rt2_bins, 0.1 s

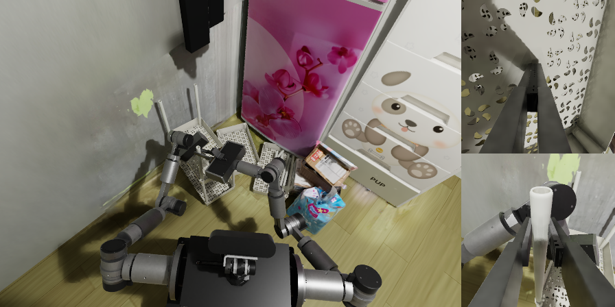R 439 182 600, 42 86 -30, 90 -44 0, 15. L 609 204 295, 29 -33 -90, 57 -70 44, 0. Camera -90 32 1486, 52 2 -86, 8 -100 3

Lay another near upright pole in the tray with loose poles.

0 129 109 126 127 128 128 255 128 128 128 128 128 128 255
